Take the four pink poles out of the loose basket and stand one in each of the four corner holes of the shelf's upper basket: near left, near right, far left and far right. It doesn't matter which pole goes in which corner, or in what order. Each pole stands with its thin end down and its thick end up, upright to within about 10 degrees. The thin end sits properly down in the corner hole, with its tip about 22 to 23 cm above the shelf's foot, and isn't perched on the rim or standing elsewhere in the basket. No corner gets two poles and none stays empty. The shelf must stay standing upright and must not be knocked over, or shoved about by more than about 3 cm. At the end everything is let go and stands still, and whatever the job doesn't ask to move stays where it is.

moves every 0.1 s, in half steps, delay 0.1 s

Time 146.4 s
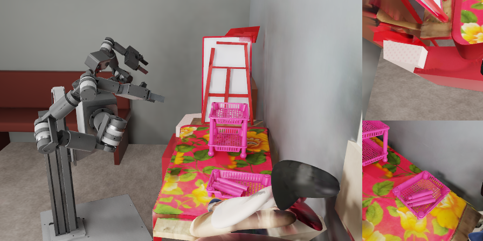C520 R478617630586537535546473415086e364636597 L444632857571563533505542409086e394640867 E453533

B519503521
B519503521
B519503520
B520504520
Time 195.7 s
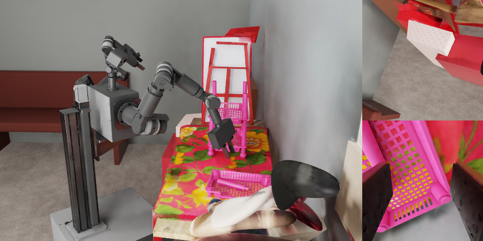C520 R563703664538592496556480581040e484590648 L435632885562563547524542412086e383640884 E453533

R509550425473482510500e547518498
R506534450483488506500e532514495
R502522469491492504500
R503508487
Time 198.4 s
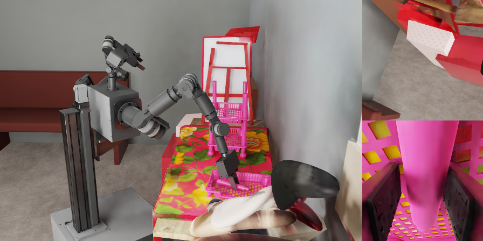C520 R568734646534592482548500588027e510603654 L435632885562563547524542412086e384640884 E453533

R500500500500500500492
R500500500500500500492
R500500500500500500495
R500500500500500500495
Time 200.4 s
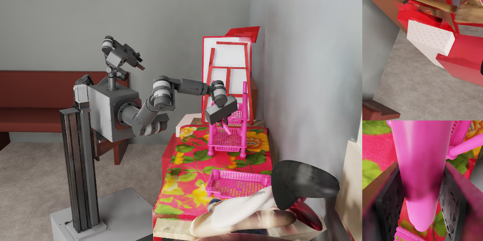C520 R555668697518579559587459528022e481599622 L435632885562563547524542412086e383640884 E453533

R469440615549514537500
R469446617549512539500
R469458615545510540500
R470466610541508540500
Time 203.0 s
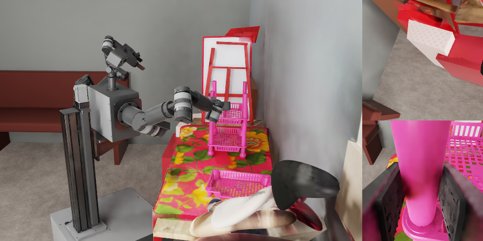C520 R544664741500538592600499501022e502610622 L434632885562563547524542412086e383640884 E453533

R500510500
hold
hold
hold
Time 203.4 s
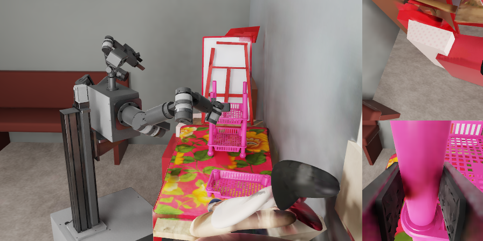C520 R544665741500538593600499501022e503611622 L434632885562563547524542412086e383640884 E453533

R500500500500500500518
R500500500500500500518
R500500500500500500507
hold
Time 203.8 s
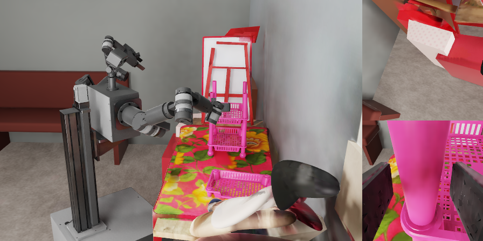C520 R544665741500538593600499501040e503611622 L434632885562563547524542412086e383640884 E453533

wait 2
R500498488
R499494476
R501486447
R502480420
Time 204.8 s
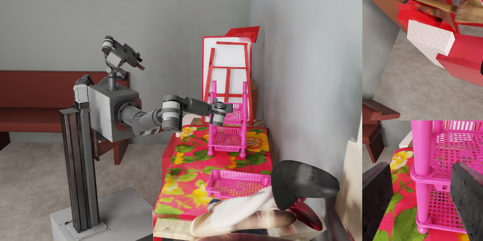C520 R544658717499538592600500501040e490615609 L434632885562563547524542412086e383640884 E453533

R501474455
R501484473
R500492490
R500496498
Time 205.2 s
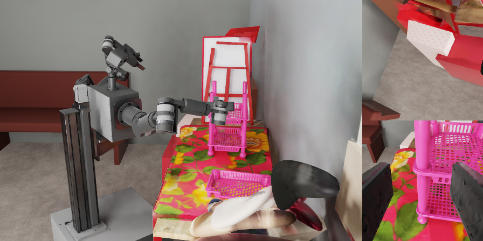C520 R544653709500538593600499501040e485616606 L435632885562563547524542412086e384640884 E453533

hold
hold
hold
hold
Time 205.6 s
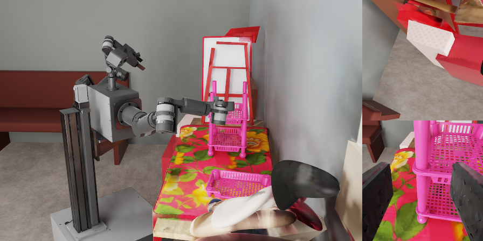C520 R544653708500538593600499501040e485616606 L435632885562563547524542412086e384640884 E453533

hold
hold
hold
hold
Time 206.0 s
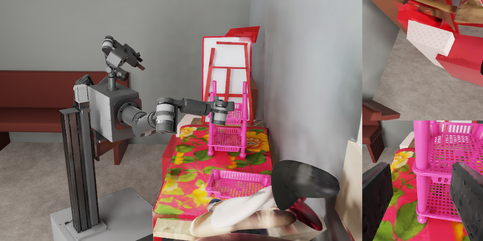C520 R544653708500538593600499501040e485616606 L435632885562563547524542412086e384640884 E453533

hold
hold
hold
hold
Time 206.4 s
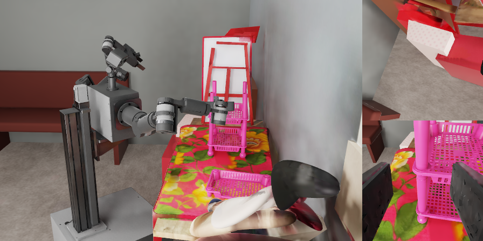C520 R544653708500538593600499501040e485616606 L435632885562563547524542412086e384640884 E453533

done
